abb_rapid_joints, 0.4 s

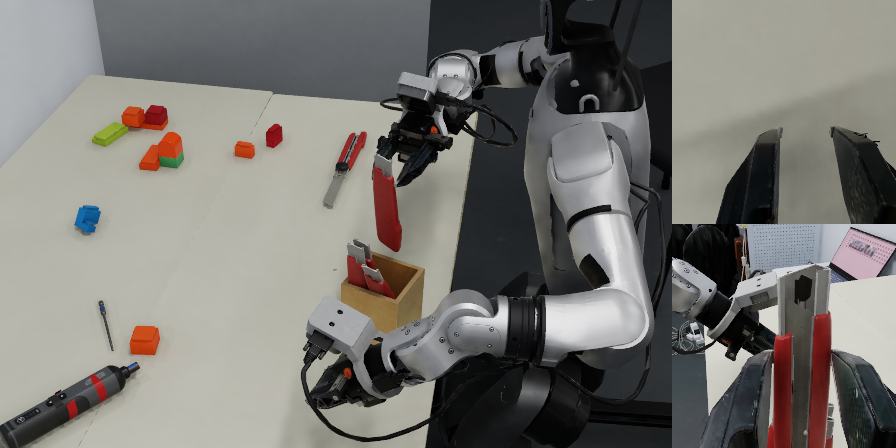R joints -65 -36 50 -36 79 30 -22, 218 124 243, 28 95 -13, 96 -28 1, 26. L joints 14 66 23 -9 -51 42 -27, 259 322 75, 71 -18 -69, -24 -97 1, 24. Camera 87 1010 819, 17 -79 -59, -98 -21 0
T_ROB_R: MoveAbsJ [-64.8,-35.8,50.3,-36.1,79.4,29.8,-22.3], vmax, fine, tool0;
T_ROB_R: g_MoveTo 25.7;
T_ROB_L: MoveAbsJ [13.9,65.8,23.1,-8.8,-50.9,41.6,-26.5], vmax, fine, tool0;
T_ROB_L: g_MoveTo 23.5;

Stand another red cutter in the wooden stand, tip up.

T_ROB_R: MoveAbsJ [-59.5,-29.6,59.6,-32.0,66.6,26.2,-21.4], vmax, fine, tool0;
T_ROB_R: g_MoveTo 8.9;
T_ROB_L: g_MoveTo 24.1;
